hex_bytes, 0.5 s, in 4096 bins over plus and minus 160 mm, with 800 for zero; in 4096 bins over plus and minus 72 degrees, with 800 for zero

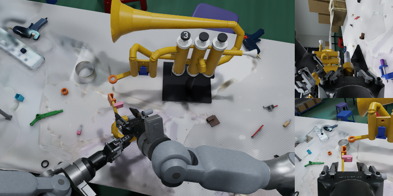R -80 785 311, -46 58 67, 89 23 40, 50. L -46 836 242, 74 26 62, -17 97 -20, 28. Camera 1046, 0 91 42, 100 0 0

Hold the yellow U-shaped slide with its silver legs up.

80F7FC8DA8008008007ED800800800800800800FFF
